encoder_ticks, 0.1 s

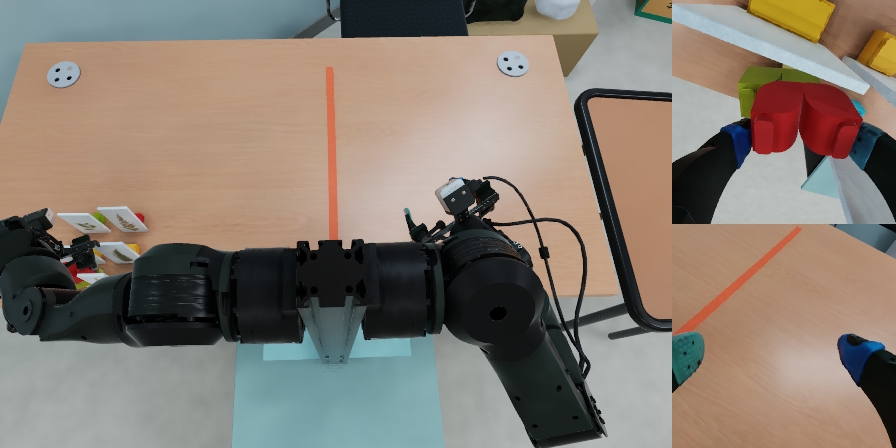R joints -43 31 13 116 16 24 -5, 228 -185 192, 80 39 -45, 50 -85 15, 92. L joints -6 -60 -2 34 -55 -27 66, 143 499 89, 1 0 -100, 35 -94 0, 64. Camera -99 -1 912, 37 -1 -93, -3 -100 0
1563,2404,2199,3363,2229,2316,1995,92,1977,1364,2027,2437,1423,1735,2800,64

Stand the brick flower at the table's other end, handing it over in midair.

1563,2404,2199,3363,2229,2316,1995,92,1980,1361,2025,2439,1421,1736,2801,23
